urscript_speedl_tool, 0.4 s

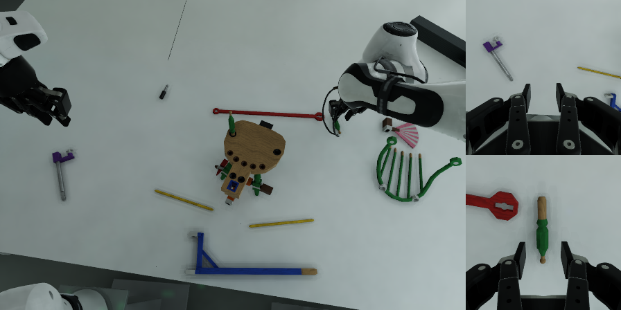R 377 709 501, 1 100 0, 99 -1 13, 43. L -370 445 306, 0 100 0, 100 0 -9, 38. Camera 756, 1 89 45, 100 -1 0

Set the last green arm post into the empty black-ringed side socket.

speedl(in_tool([0.000, 0.000, 0.013, 0.00, 0.00, 0.00]), a=5) # right
rq_move(128) # right
speedl(in_tool([0.000, 0.000, 0.000, 0.00, 0.00, 0.00]), a=5) # left
rq_move(146) # left
